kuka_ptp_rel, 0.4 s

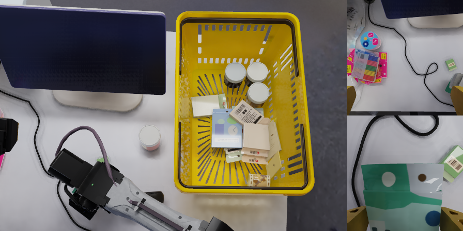R joints 66 136 122 -62 0 4, 212 164 79, 9 22 -97, 88 -48 -3, 62. L joints 12 76 97 -83 6 11, 275 350 316, 46 1 -89, 0 -100 -1, 94. Camera 64 -38 1088, 33 4 -94, 12 -99 0

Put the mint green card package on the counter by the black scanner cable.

R: PTP_REL {A1 0.24, A2 2.34, A3 -4.31, A4 6.55, A5 -0.02, A6 0.35}
R: GRIP(20.7)
